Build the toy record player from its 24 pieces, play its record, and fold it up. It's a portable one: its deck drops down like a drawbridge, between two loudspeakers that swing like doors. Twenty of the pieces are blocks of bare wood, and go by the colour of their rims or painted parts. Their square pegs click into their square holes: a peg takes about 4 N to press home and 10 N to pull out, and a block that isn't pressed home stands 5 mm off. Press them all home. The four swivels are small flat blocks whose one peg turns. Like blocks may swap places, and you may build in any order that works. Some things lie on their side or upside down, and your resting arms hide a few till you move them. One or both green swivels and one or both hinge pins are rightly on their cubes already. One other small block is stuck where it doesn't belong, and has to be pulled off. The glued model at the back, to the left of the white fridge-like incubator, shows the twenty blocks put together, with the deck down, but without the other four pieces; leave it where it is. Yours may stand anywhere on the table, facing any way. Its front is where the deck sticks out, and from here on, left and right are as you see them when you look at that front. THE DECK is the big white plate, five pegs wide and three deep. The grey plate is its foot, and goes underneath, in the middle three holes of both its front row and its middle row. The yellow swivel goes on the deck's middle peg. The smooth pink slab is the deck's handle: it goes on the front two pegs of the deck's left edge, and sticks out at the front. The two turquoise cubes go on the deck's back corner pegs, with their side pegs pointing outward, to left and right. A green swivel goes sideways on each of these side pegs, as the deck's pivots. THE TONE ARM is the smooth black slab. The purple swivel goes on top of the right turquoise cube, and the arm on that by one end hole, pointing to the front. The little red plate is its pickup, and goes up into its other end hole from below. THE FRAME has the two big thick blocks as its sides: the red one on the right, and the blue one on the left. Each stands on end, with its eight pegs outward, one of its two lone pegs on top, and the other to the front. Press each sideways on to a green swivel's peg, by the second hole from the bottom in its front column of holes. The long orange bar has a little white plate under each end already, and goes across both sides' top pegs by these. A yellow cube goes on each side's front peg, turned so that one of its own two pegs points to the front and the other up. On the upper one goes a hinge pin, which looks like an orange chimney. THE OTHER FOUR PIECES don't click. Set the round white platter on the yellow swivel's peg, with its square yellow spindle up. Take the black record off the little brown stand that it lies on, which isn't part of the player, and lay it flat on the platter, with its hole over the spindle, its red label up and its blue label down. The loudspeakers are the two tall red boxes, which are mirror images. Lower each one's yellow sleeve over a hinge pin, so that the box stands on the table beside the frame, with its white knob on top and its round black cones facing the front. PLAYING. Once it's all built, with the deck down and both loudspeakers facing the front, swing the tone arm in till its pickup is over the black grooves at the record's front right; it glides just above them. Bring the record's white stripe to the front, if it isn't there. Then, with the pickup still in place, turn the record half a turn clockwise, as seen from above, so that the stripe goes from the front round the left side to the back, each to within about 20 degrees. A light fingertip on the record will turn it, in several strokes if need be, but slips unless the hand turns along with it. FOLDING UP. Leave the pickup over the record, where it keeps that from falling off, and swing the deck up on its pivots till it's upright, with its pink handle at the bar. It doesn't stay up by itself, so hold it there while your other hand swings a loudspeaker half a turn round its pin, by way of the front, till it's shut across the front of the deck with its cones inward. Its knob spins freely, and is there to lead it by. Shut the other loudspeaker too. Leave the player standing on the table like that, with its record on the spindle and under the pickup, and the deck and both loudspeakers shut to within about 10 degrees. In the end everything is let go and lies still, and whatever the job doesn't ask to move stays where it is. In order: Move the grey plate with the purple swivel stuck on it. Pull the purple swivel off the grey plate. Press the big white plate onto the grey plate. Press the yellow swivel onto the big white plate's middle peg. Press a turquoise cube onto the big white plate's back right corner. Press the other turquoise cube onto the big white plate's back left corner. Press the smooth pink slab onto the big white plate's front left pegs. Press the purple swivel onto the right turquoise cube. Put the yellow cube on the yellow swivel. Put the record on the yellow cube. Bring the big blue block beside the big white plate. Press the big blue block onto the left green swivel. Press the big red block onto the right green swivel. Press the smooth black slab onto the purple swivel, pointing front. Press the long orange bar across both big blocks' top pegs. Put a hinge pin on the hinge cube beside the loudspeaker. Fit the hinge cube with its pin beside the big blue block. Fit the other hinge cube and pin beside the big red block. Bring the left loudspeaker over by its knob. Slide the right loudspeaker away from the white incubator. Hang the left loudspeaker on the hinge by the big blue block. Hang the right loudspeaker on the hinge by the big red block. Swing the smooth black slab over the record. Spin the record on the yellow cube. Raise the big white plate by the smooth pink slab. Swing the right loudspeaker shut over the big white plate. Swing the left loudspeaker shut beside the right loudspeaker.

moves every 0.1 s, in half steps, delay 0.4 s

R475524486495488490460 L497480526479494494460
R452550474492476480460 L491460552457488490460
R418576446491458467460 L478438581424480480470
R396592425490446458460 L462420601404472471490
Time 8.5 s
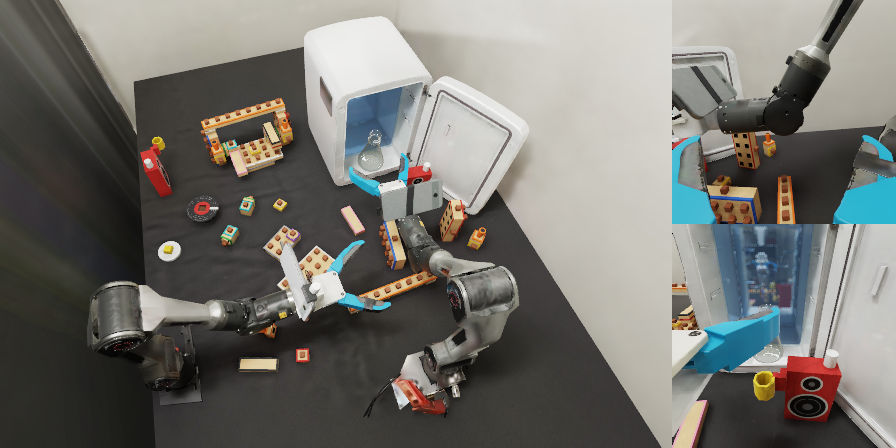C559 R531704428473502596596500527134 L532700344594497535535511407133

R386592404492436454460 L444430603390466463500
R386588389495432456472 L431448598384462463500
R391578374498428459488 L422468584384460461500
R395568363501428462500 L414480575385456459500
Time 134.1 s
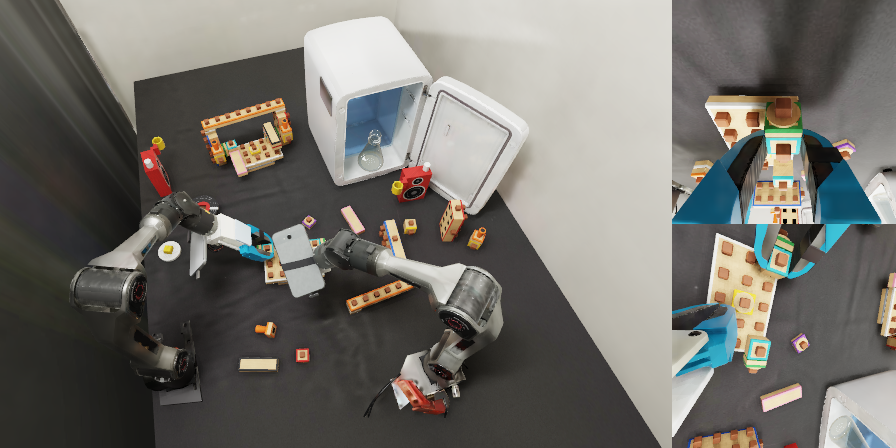C559 R483744365462588529468458585000 L462741377552585508485500599029

R507514492 L502504501
R507516492 L504508501499498502490
R507516492 L501514498499500502490
R507514494 L496518492499502504490
R507514494 L493524491496502505490
R507516492 L490528488495502507490
R507516492 L488530487493502506490
R507516492 L485536484493502508490
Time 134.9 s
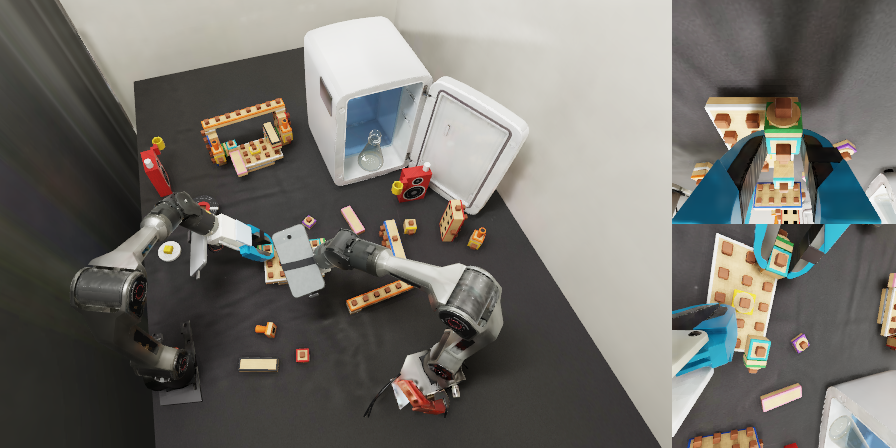C559 R483744365462588529468458585000 L462741377551586508486499599029

R507516492 L487532484493502506490
R509516493 L489530485493504506490
R507514492 L487530484493502506490
R507514492 L487528484493502506490
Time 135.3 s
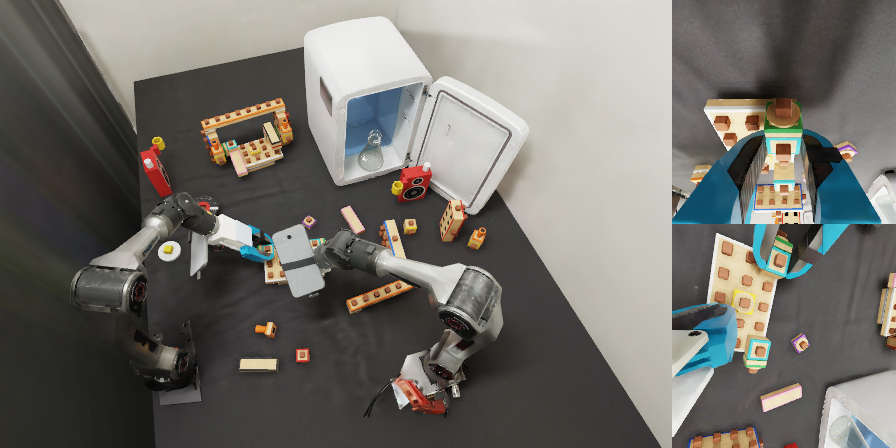C559 R483744365461588529468458585000 L462742377550586508486499599029

R507514492 L487528484493502506490
R509514493 L487530484493502506490
R507514492 L493518489495502502490
R509514493 L498508493496500500490
R509514493 L497510490
R507514492 L497510490
R507514492 L496510492
R507514492 L498510493
R509514493 L498510493
R507514492 L496512492
R509514493 L496510494
R507514492 L498510495
R507514492 L498510493
R509514493 L498510493
R509514493 L498510495
R509514493 L498510493
R507514492 L498510493
R507514492 L498510493
R503498499498500499500 L503500499498500499527
R497482503501500503500 L509490505501498496527
R497484501 L507492505501498496522
R497486501 L515484499
R499486502 L517484496500500494500
R499486502 L517484496500500494500
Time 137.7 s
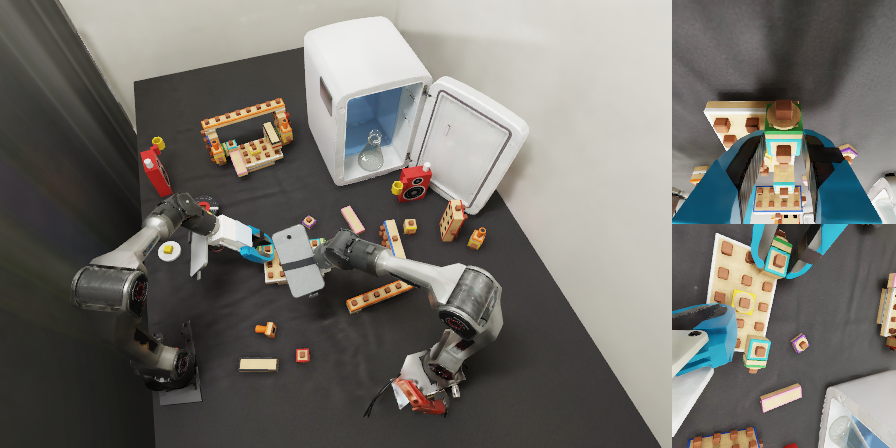C559 R483744365461588529468458585000 L460743378549587508485499599051

R497486501 L517484496498500493500
R497486501 L517484496500500494500
R497486501 L517486496
R497486501 L517486496
R496488500 L514486497
R495488502 L511488498
R494488504 L509490499
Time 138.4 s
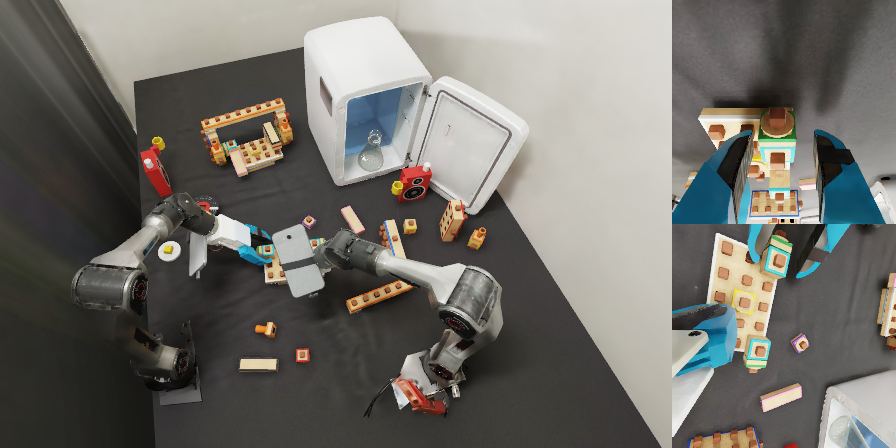C559 R483744365462588528468459585000 L460743378549587508485499599054

R494488504 L505492504
R492490504 L499494508
R492490504 L497494509
R494490504 L496496511
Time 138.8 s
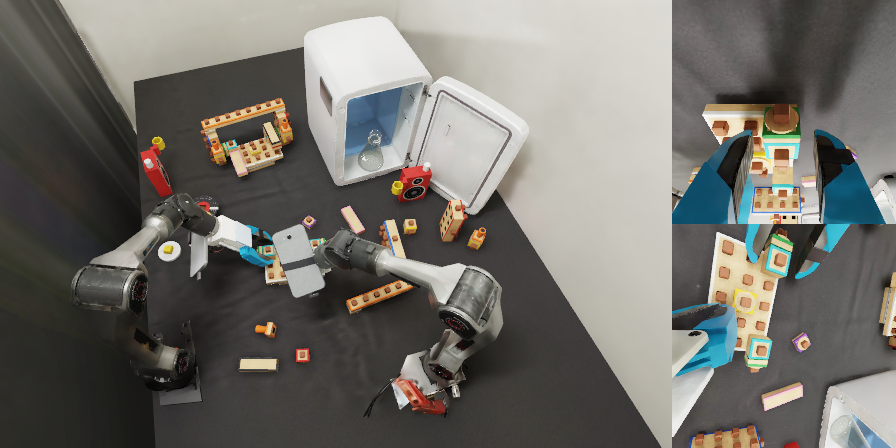C559 R483744364463588528468459585000 L462743377550586507485501599054

R494490504 L497496509
R495492502 L495498509
R495494502 L497498509
R497496501 L497498509
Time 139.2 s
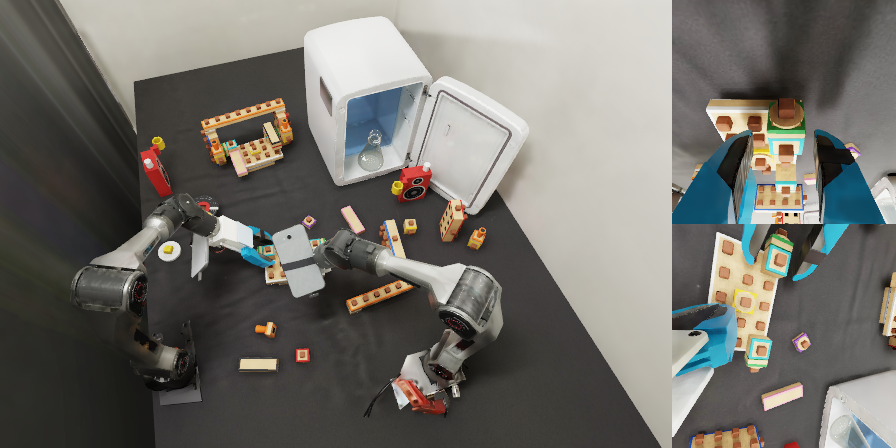C559 R483744364462588528468459585000 L462742376551586507486501599054

L497498507
L495498507
L496500505
hold
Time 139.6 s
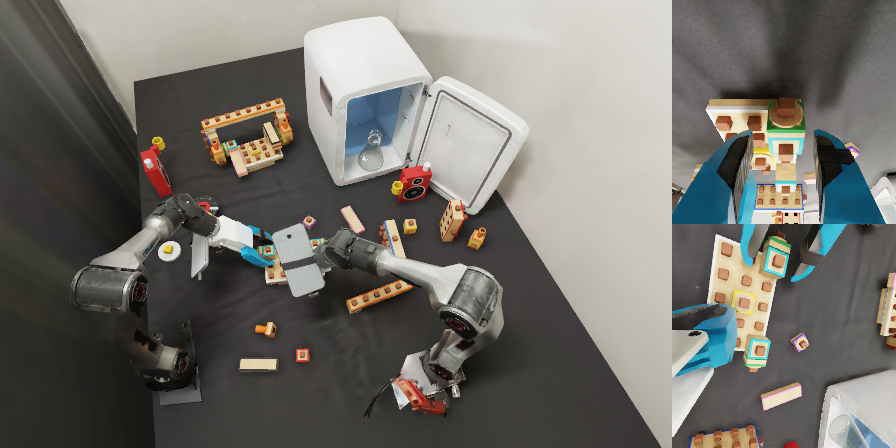C559 R483743365462588529468458585000 L462742377551586507486500599054

hold
hold
hold
R510474491 L489466500
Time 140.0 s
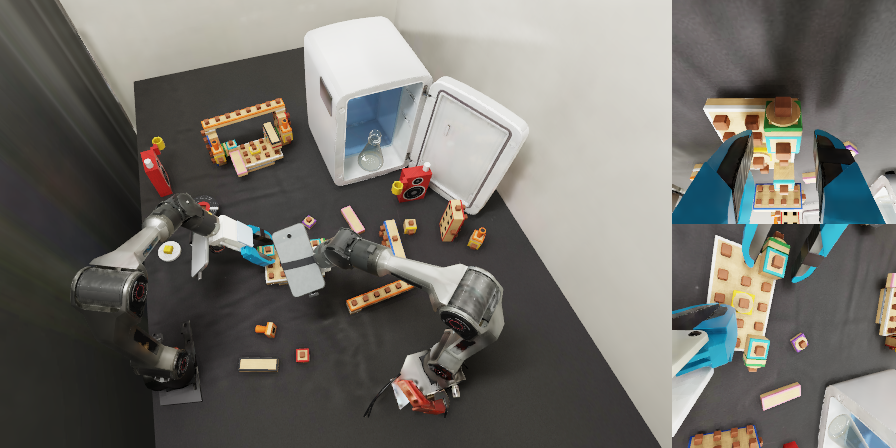C559 R483743365461588529468458585000 L462742377551586508485500599054

R520444482 L478432502501500503500
R535430526504526512500 L469396531524504511500
R549432574507552526500 L466378558544508521500
R560452619509572538500 L470378585562512529500
R570470644509580544500 L481386597570514535500
R580484647508580552500 L494406596569514532500
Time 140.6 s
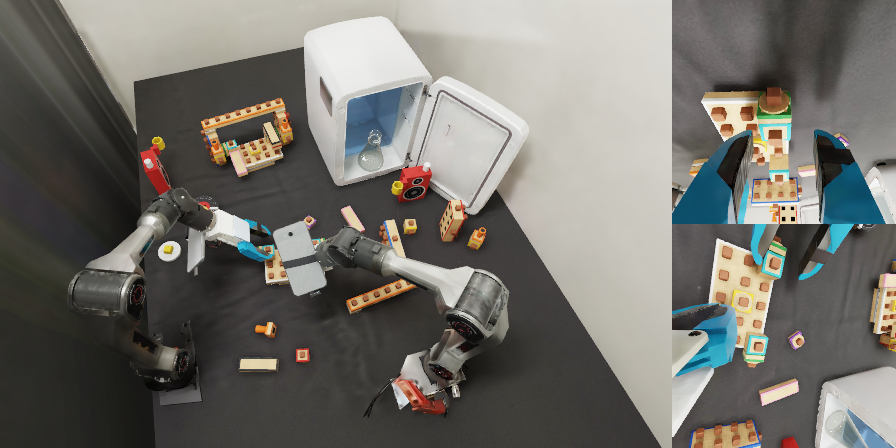C559 R484735364459586531471456585000 L459733380549586512486494599054

R585490645508580559500 L501418594564512528500
R592502630505578566500 L507440579553512524500
R597510617502574573500 L512454566544512521500
R592522586496564573500 L510474542527508512500
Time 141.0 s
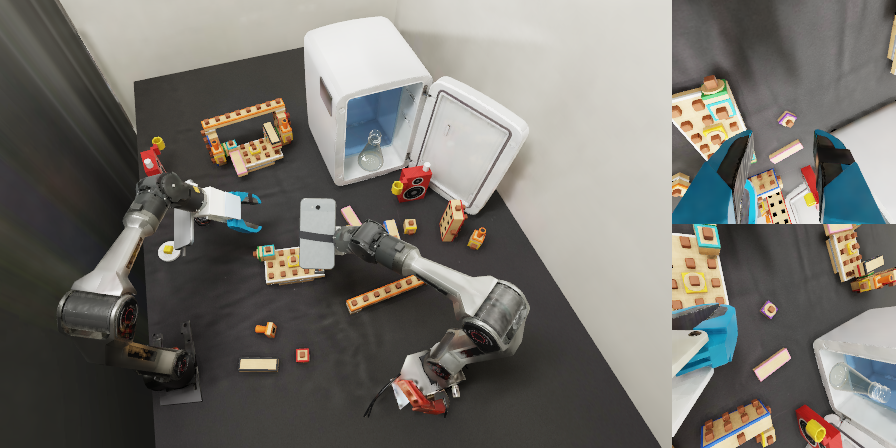C559 R495728388458572556526451583000 L455713397535583544499453588054

R581530562492556572500 L509486522514504507500
R560550535483544564500 L507496509506502502500
R542570520477534556500 L507500503
R517572511475520533500 L507498503
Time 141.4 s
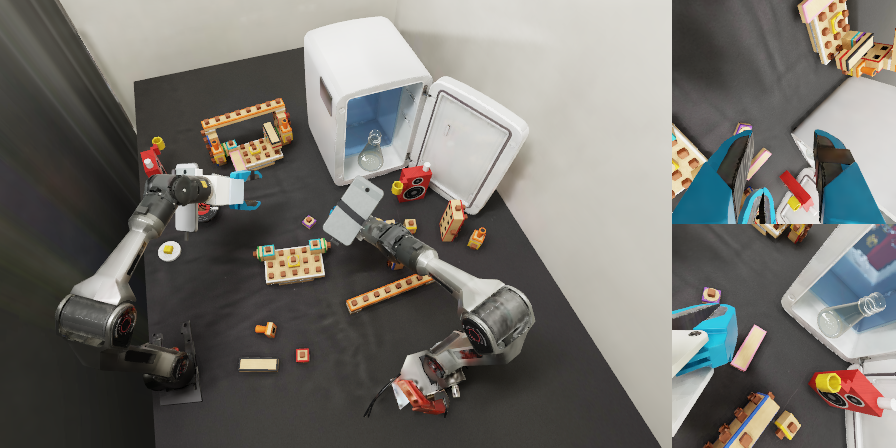C559 R511729406461555574573469561000 L456706406530575559510436576054

R500568511477510515500 L507500503
R495546507486504503500 L506500502
R498526506494500500500
R499514502
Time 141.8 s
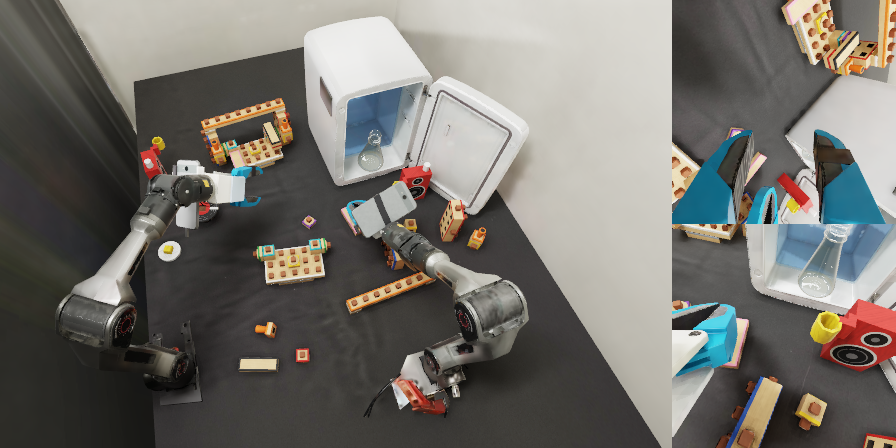C559 R517736410461551577588496547000 L456706407529574560511435575054

R499512502
R499510502
R501510503
R502508501
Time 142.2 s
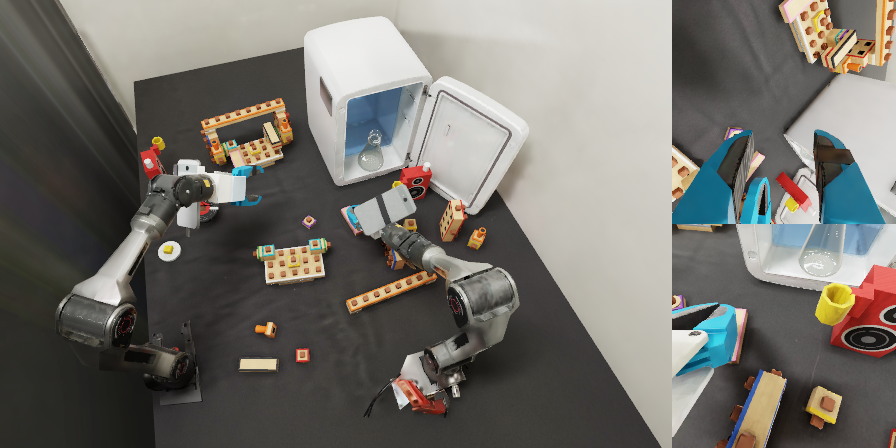C559 R517741411461554574588499547000 L456706407530574561511434575054

R502504501
hold
hold
hold
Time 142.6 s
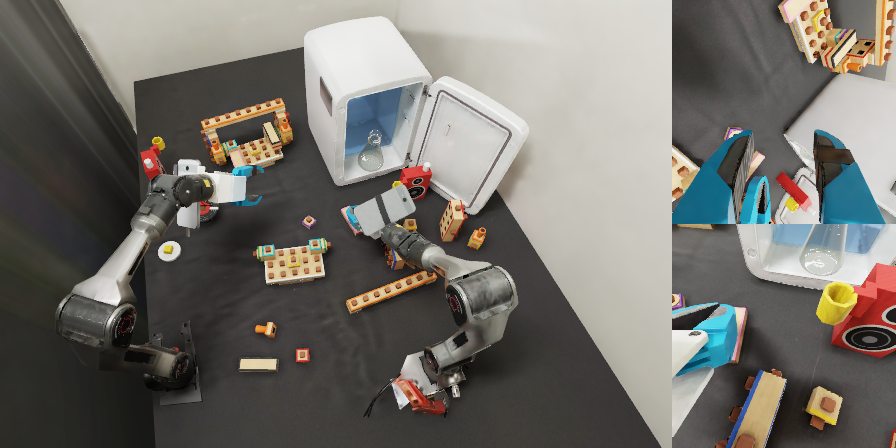C559 R517742411461555574588499547000 L456706407530574561511434575054

hold
hold
R498512506496500499540
R494524511493500495540
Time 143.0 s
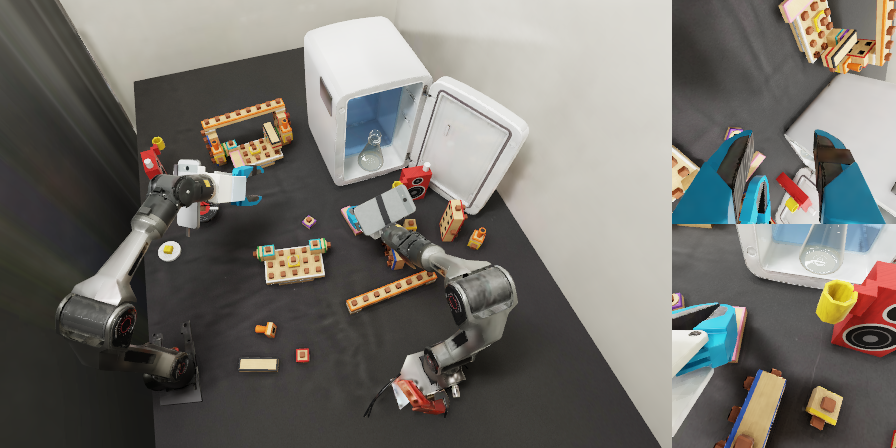C559 R517742411461555574588499547000 L456706407530574560511434575054

R495532513489502494540
R497538509488502493528
R498538506488502493514
R496536505488500493505
R496530500489500494500
R496524500491500495500
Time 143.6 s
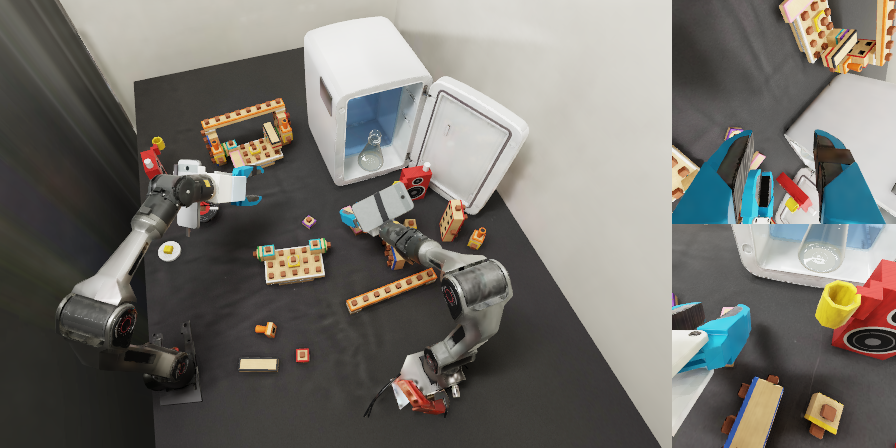C559 R517745414463558573589499546052 L456706407530574560511434575054

R497516497495500496500
R498512495
R496508492
R498506493
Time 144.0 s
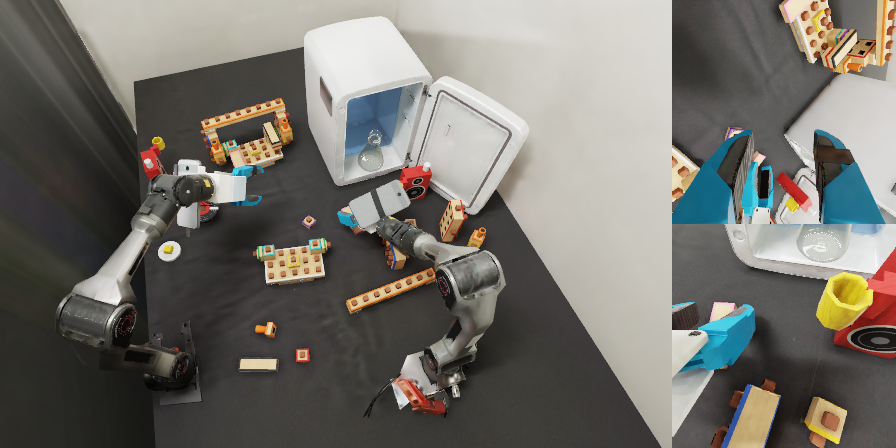C559 R516750416465562570589500546057 L456706407530574560511434575054

R498506493
R498506493
R500506494
R501504496
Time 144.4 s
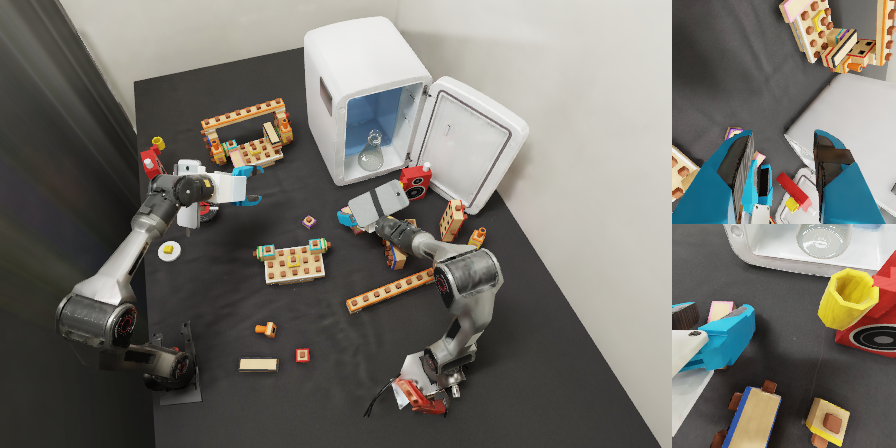C559 R516750416465563569589500545057 L456706407530574560511434575054

hold
hold
R499500497500500500460
R500500500500500500460
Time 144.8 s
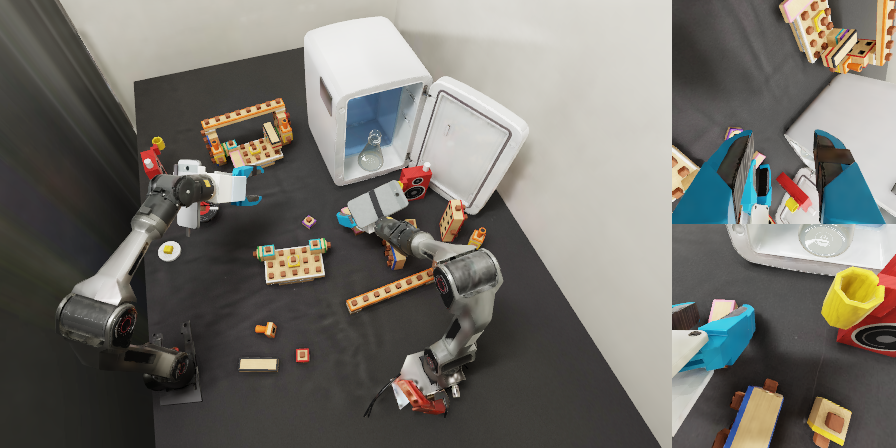C559 R516751415465563569589499545057 L456706407530574560511434575054

R500500500500500500460
R501500498500500500472
R500500500500500500472
R500500500500500500472
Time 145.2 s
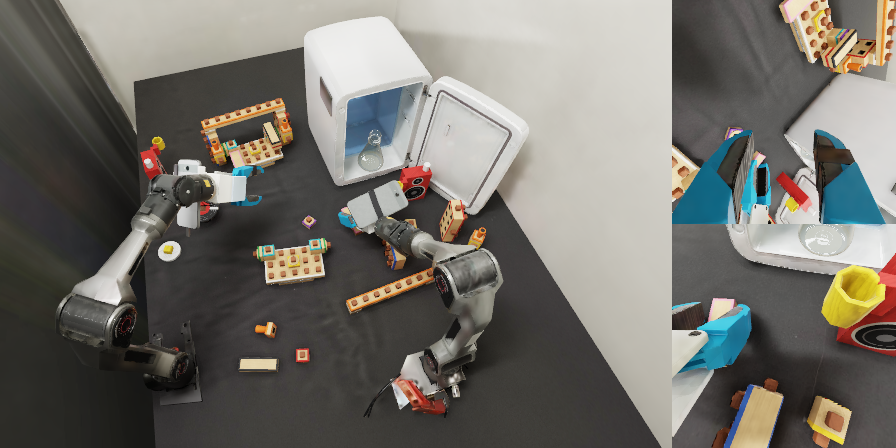C559 R516751415465564569589499545029 L456706407530574560511434575054

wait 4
R500464500510496502490 L500500500500500500460
R499428502522494504490 L500502500500500500460
R479406505539470476490 L501502498500500500460
R458398510554446447490 L500502500500500500479
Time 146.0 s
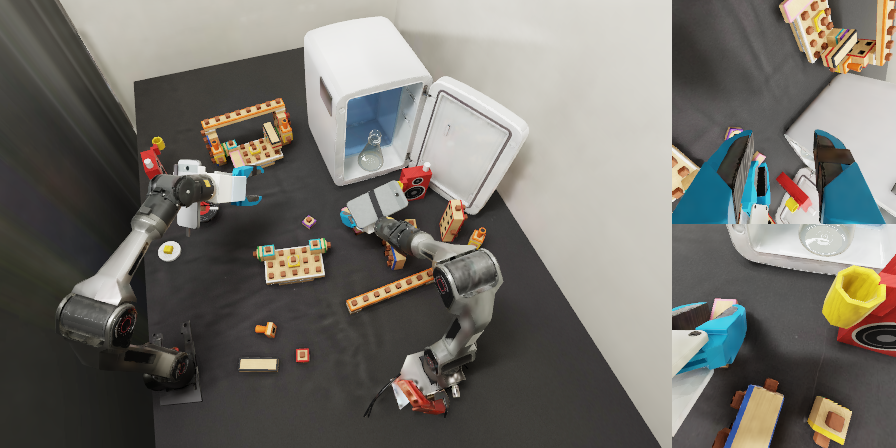C559 R516751415465564569589499545029 L456706407530574560511434575054

R445408511558432425490
R441418510558426413490
R442428506558426408490
R444434502559426405490
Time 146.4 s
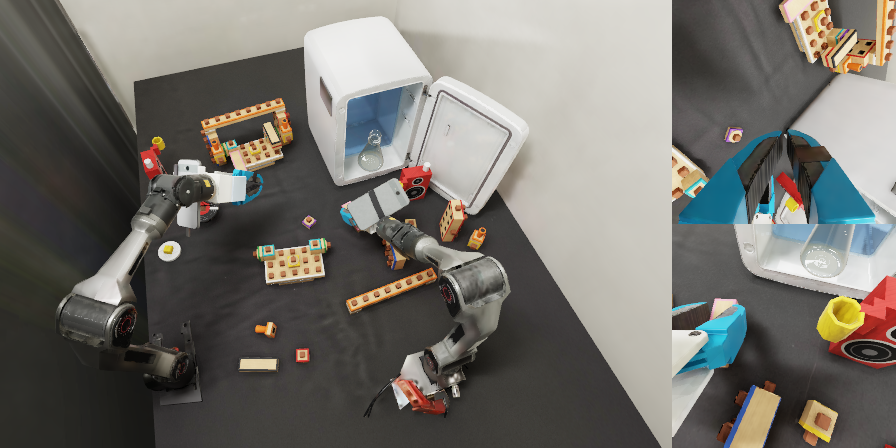C559 R514742415462557573581483556029 L456706407530574560511434575000

R443438498557426404490
R444440496557426404490
R445442492559424405490
R444444490557424404490
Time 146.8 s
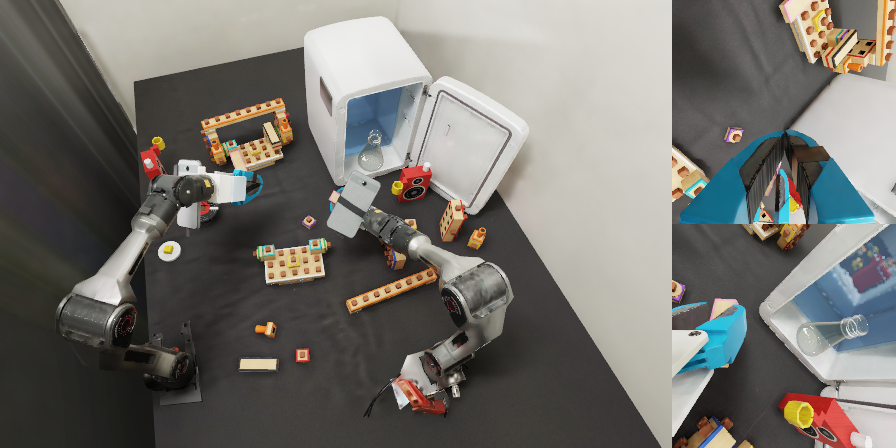C559 R503732415458556572525431568029 L456706407530574560511434575000

R444448485555424403490
R441452482555424405490
R440462478555424405490
R439470475553424403490
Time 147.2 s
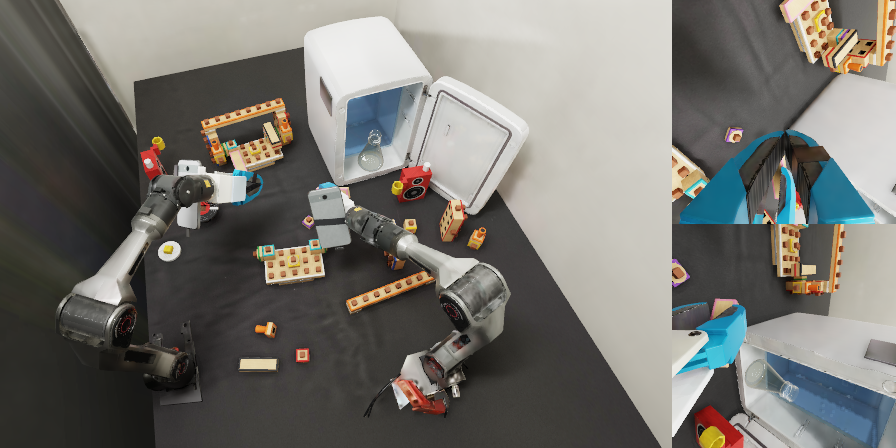C559 R494725413457557570459418540029 L456706407530574560511434575000

R441474469553424403490
R442476468554422401490
R443480464553422403490
R444484462553422403490
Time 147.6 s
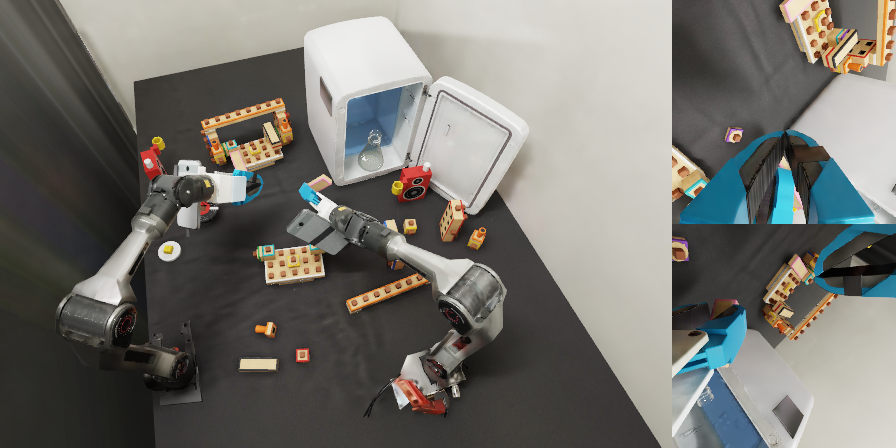C559 R485719409457560567415448492029 L456706407530574560511434575000

R447488459552422402490
R450492458552420402490
R455498453549420403490
R458502452549422403490
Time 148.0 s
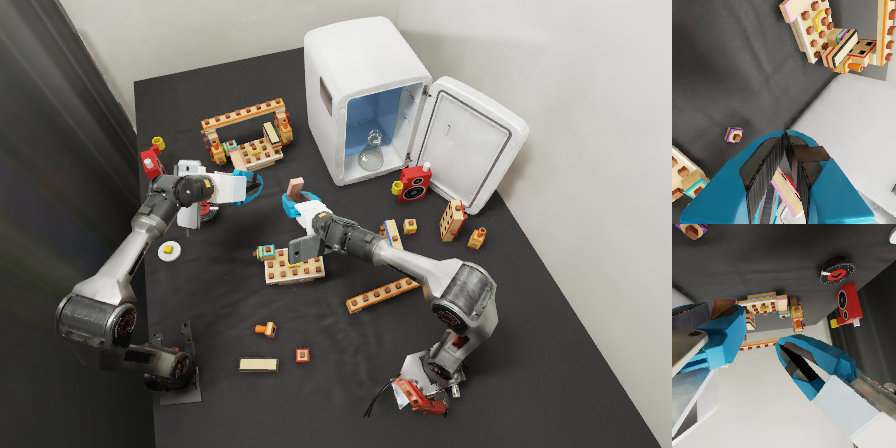C559 R476717403460564565413496451029 L456706407530574560511434575000

R461508449547422402490
R466510449547422402490
R472514449545422402490
R477516449545422402490
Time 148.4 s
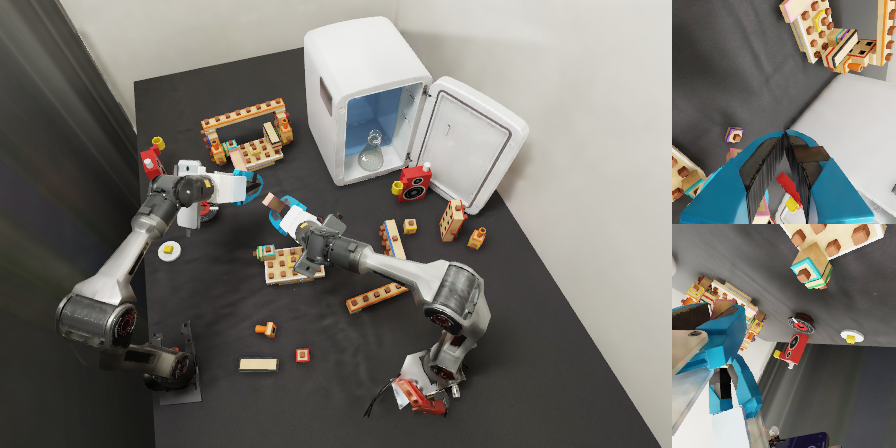C559 R467717394466568565464554424029 L456706407530574560511434575000

R483520449543422401490 L519524484487500495500
R487524448541424402490 L539548470476502491500
R495526451541426402490 L565576445458504486500
R499528452539426401490 L581592426449506483500
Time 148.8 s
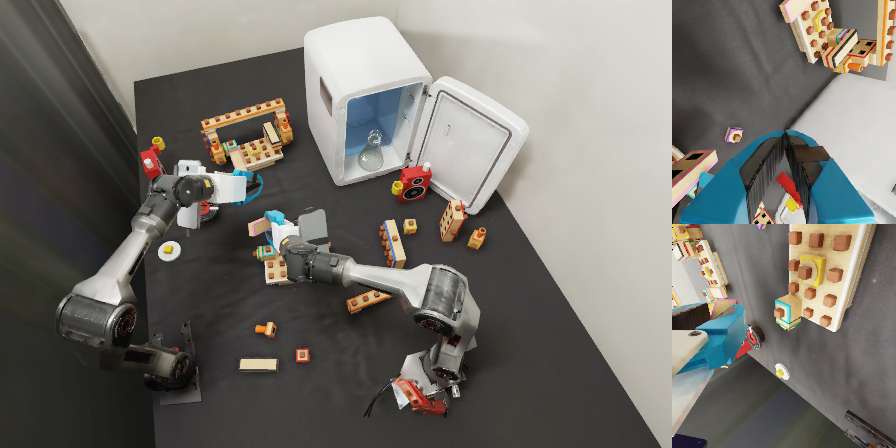C559 R462720385473570566524571434029 L456706407530574560511434575000

R503528458538432405490 L588596407441506482500
R505530463535436411490 L591590399438506483500
R508532473531448424490 L586578395439506486500
R510536480525456433490 L582566396441506486500
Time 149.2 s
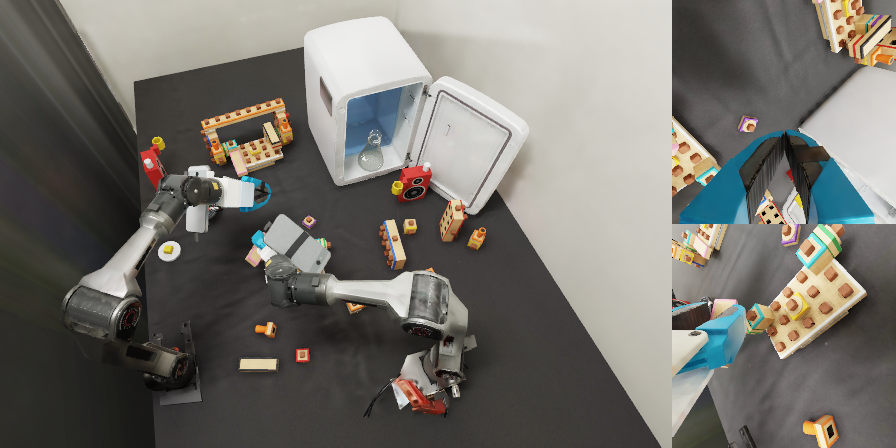C559 R459726375480569569581551472029 L465716401535581546509448585000

R509538493518472458490 L569548406449504487500
R508540501511486476490 L560536414455504490500
R505524508507496492490 L543528435469504493500
R499510508 L533526452478502496500
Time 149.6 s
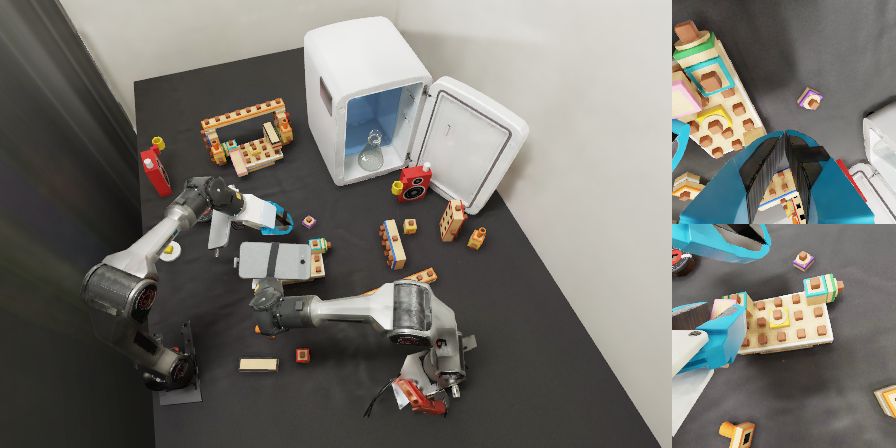C559 R460733368487566574599511508029 L478731385543589516508478597000

R496500505 L518516470488502498500
R496496505 L508510479492502499500
R498496506 L500504487494502500500
R499498504 L500502489
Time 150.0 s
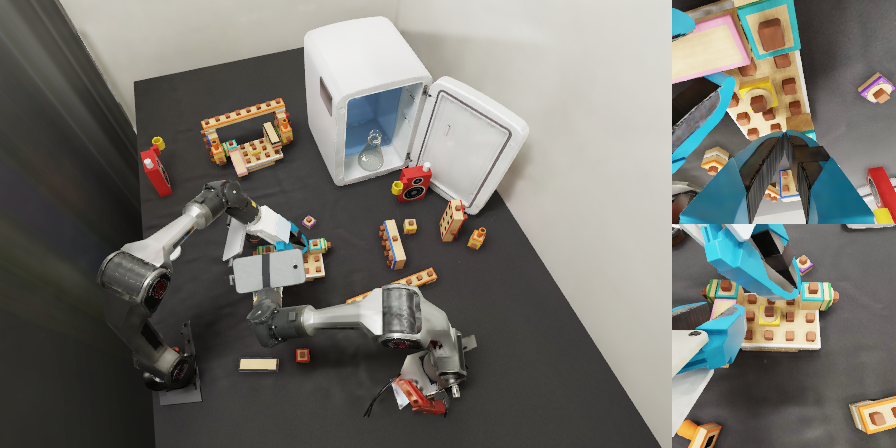C559 R461739367489565575599500514029 L487737375547588499509496600000

L499500491
L500498494
L500498494
L500498496
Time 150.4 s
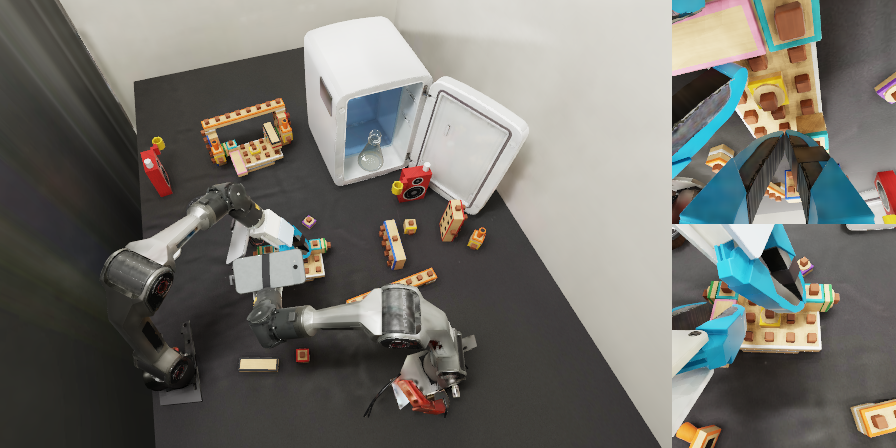C559 R461738368489564576599500515029 L487738373548588497508498600000

L501496498
L499496502
L499496502
hold
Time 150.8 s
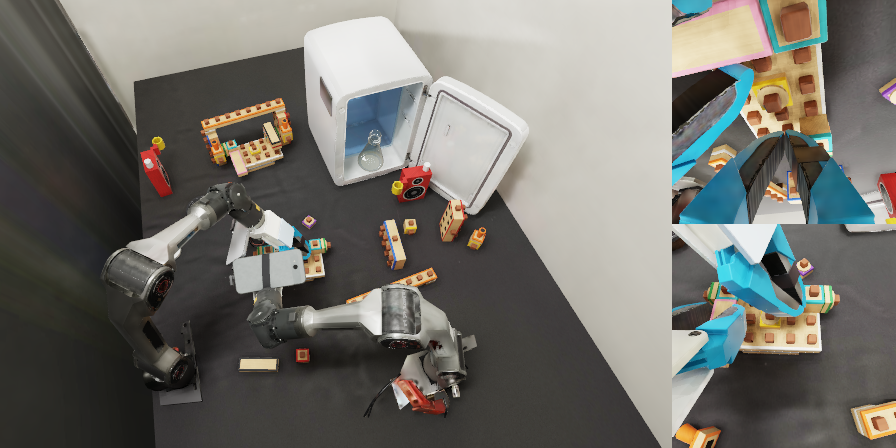C559 R461738368488564576599500515029 L487739372547588496509500600000

hold
hold
L504514501
L508528501
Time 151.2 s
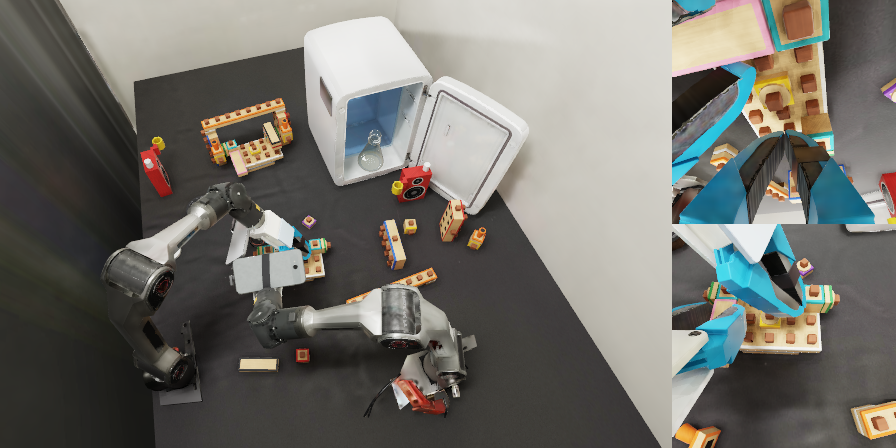C559 R461738368488564576599500515029 L488738372548588496509500600000

L508534501
L509536499
L500538494500502504500
L493540491500502506500
L493530491498502506500
L494524493
L495520496
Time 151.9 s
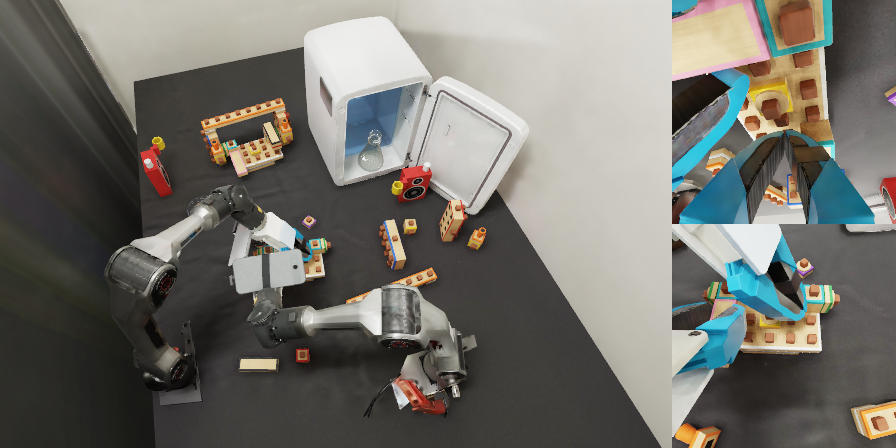C559 R461738368488564576599500515029 L488742373548588496509500600000

L496520494
L493520495
L493520495
L496520494
